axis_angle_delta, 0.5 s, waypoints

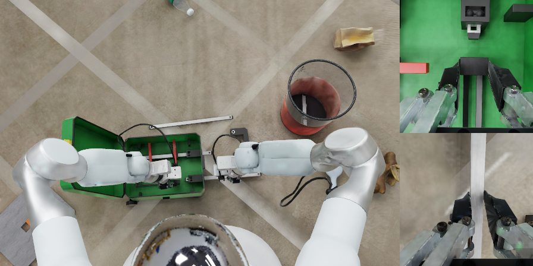R 356 -146 29, 1 16 -99, 100 -2 0, 14. L 361 52 30, -1 -40 -91, -100 2 0, 28. Camera 99 -10 1425, 30 -3 -95, -10 -99 0

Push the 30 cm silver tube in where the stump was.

right position: -0.1 0.5 0.2; rotation: 0.76 0.07 0.65 0.6; gripper: 2.5
left position: -0.2 -0.4 0.0; rotation: -0.92 -0.02 -0.40 0.3; gripper: 1.5
